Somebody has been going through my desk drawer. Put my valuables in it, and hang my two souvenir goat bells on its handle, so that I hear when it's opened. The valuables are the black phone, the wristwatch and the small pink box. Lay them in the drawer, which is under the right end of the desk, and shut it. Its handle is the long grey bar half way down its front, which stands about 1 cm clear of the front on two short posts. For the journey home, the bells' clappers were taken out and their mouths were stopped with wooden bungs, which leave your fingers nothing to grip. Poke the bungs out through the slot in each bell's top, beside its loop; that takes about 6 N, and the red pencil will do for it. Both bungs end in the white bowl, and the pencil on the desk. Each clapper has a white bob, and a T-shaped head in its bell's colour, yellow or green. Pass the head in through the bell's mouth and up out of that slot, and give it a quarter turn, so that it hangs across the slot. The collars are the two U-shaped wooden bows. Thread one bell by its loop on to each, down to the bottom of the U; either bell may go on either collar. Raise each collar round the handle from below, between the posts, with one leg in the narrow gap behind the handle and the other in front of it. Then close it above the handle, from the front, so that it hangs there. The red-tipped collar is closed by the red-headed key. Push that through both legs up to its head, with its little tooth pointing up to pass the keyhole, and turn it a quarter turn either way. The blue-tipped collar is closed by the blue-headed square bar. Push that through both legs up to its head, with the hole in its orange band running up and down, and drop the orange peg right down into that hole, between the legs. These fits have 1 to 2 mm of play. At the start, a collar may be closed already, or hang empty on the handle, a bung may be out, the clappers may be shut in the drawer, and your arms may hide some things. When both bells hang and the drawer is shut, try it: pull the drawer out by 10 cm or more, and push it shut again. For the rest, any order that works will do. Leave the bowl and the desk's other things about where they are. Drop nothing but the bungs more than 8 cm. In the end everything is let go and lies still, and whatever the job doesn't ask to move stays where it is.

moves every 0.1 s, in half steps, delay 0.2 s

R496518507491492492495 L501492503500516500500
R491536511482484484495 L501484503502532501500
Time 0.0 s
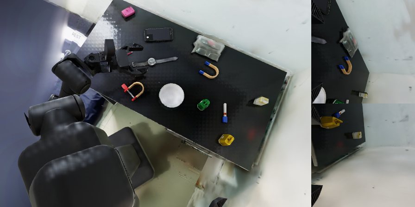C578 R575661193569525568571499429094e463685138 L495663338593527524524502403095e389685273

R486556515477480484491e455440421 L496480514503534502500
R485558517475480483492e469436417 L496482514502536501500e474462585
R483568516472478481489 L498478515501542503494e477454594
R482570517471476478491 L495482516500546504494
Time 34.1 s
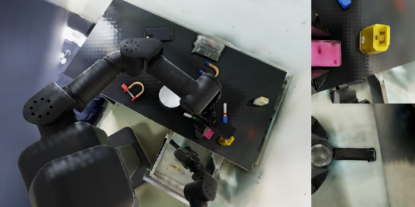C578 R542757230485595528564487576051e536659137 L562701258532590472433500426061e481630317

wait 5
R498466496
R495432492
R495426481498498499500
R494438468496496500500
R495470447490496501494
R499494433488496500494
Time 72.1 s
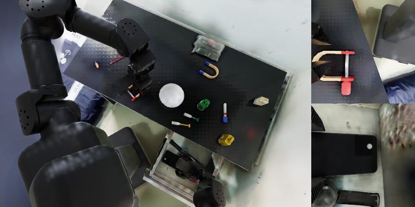C578 R534760213462592512548509587083e539654137 L480690307487598489435500576030e414610342

hold
hold
hold
hold
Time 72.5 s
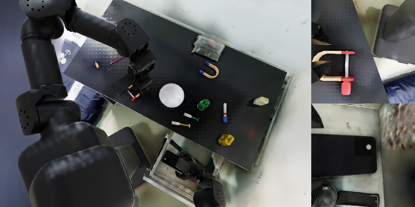C578 R534760212461591512548509587086e539653137 L480690307487598489435500576030e414610342

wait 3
R501462503 L501520498
R503424507 L501538498
R511396509 L498542499
R512388503 L498538499
R519380493 L498530499500500500493
R522372488 L498526499500500500493
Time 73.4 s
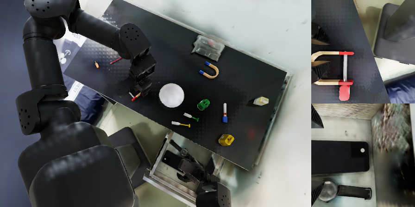C578 R535744212460591511548511587086e539647132 L480696307487598489435500576030e416611342

R509370496e487458459 L500520500503500499490
R496370507e488466469 L499516502502500501493
R480374506502502497500 L498508499500500500493
R478378501501506494500 L500504500e496510500
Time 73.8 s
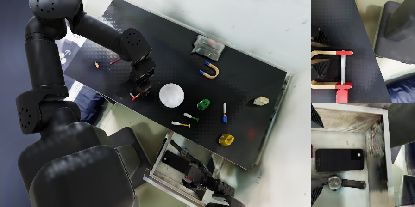C578 R537718210460591511549511587086e538637123 L480701307487599489435500576022e417612343

R471408459501522491477 L503502499501500498493
R469436420500536488477 L503502499498500499494
R463468393496542488460 L500502500498500499484
R460488389496544488469 L500502500500500500486
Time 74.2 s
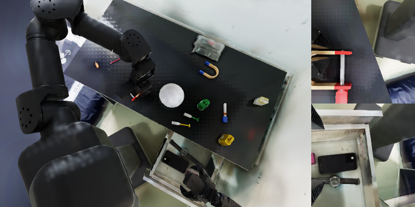C578 R533697205466592516560508580077e531625114 L480702307487599489435499576015e417613343

R459520388496546488460 L500500500500500500492
R459544388495546490471e369382473 L500500500500500500494
R456560403494538494468e412406498 L500500500500498500494
R464570417493532496480 L500500500500498500494
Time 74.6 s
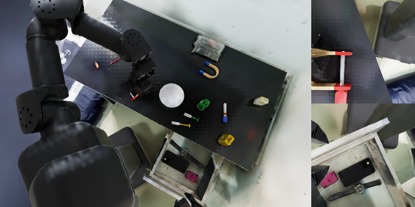C578 R527697183482595524583501555032e506604099 L480702307486598489435500576006e417613343

R476576459498520499489
R487580490499508502500
R501558510
R507532519
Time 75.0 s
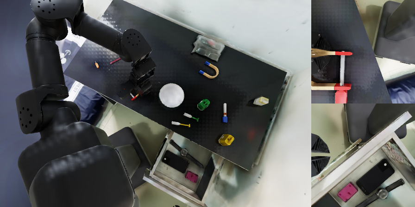C578 R522711170491596525592499538005e498595098 L480702307486598489435500576006e417613343

R516512528
R521502531
R531498552511506502500
R542498577521512504500
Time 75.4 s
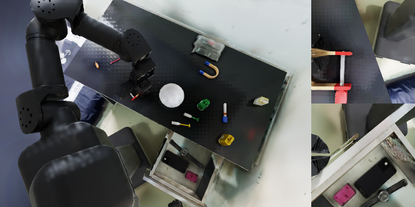C578 R523718174490597524593501537004e507604099 L480702307487598489435500576006e417613343

R552496588524514503500e544538516
R553494586524514503500e545536518
R554496585524516503500
R551498581524516503500
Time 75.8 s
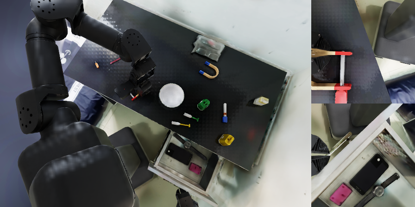C578 R531718191488591539596501528003e515613102 L480702307487598489435500576006e417613343

R553496582525516501500
R553496582525518501500
R550498582526518500500
R549498581526516500500
